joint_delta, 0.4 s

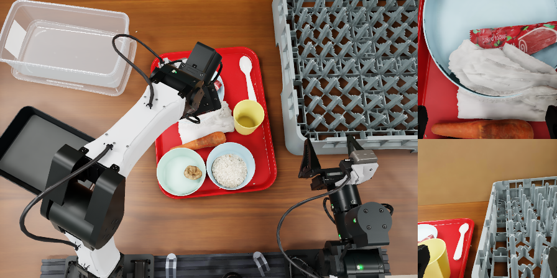R joints 0 1 1 -2 -6 7, 245 -231 193, 99 10 -6, 9 -99 -13, 92. L joints -30 109 84 -51 -9 -46, 368 64 111, 27 1 -96, 27 -96 7, 92. Camera 43 32 891, 30 -2 -95, -3 -100 1

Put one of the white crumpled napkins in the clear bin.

L485574599435501491500
